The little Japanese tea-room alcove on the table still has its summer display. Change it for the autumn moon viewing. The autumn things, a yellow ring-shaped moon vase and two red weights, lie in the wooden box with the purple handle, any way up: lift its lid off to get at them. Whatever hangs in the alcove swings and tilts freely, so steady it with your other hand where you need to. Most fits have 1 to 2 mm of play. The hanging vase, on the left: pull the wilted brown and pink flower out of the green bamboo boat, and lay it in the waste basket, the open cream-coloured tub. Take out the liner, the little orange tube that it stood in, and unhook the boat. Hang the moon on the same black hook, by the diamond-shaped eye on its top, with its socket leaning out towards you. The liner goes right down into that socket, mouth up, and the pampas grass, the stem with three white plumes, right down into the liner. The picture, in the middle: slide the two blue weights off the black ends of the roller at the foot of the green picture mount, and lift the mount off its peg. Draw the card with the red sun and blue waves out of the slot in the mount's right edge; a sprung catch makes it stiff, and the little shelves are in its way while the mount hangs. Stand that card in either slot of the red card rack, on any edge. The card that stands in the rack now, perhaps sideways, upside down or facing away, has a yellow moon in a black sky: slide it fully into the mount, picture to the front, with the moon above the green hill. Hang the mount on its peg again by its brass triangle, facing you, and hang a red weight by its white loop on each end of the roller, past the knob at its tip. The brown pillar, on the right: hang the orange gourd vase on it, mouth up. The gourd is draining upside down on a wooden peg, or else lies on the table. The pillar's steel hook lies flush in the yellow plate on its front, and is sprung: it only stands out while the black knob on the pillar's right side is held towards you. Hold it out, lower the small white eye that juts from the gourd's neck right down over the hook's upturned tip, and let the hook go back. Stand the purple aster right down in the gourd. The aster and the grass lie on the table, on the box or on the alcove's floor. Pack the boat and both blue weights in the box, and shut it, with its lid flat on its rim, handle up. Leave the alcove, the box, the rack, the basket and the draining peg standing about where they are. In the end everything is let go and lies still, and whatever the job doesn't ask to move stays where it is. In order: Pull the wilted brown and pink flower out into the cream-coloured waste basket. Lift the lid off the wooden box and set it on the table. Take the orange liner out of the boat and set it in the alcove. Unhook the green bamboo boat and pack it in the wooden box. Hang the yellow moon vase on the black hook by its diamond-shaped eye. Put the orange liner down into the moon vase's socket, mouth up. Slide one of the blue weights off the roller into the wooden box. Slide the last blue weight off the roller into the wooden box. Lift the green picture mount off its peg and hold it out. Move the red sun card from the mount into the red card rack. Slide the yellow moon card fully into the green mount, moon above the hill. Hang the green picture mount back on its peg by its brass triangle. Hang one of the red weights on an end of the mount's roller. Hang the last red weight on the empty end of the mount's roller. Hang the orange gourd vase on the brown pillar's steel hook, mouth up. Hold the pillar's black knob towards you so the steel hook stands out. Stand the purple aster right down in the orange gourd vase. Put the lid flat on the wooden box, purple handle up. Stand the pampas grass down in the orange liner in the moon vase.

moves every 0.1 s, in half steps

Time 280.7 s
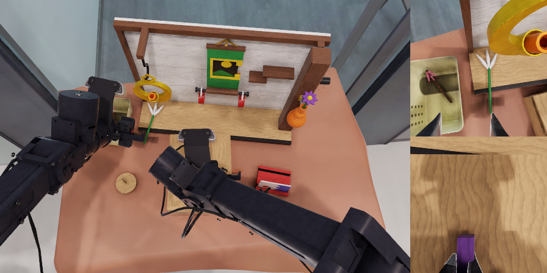C569 R495687303502591542600497501012 L454668327515581556596502472038

R499508510
R502514508
R502516506
R502518502
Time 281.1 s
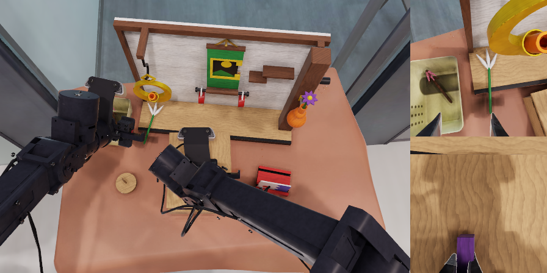C569 R495687304501590543600498500012 L454668327515581556596502472038

R502520500
R504518500
R504514500
R504512500
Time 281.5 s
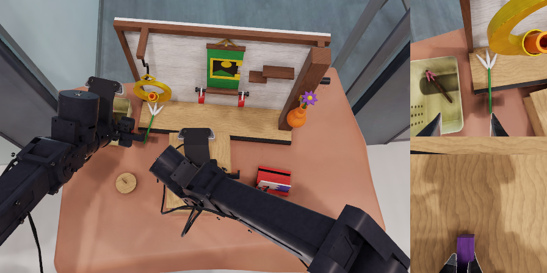C569 R494688304501590543600498500012 L454668327515581556596502472038

R504512500
R502512500
R502510498
R502510496
